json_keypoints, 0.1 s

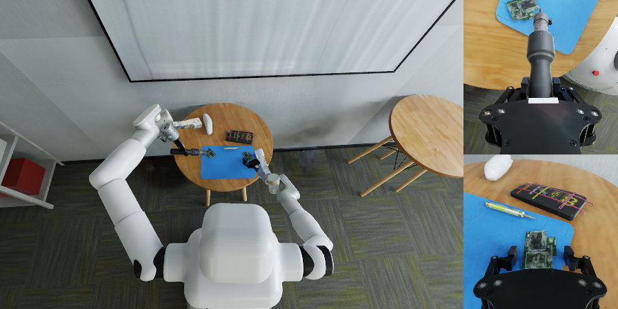R 550 -117 17, 78 37 -50, 43 -90 0, 61. L 518 227 169, -6 -23 -97, -89 -43 16, 30. Camera -22 19 1220, 44 -2 -90, -1 -100 2
{"right": {"points": [456.0, -161.8, 77.0, 532.9, -80.7, 17.3, 567.5, -153.9, 17.4]}, "left": {"points": [525.9, 254.8, 285.8, 495.7, 216.7, 173.3, 540.7, 238.2, 165.2]}}

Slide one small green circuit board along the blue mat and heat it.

{"right": {"points": [455.6, -162.1, 72.4, 532.5, -81.9, 12.4, 566.3, -152.8, 12.5]}, "left": {"points": [525.9, 255.0, 285.7, 501.5, 219.6, 172.1, 534.8, 235.5, 166.2]}}
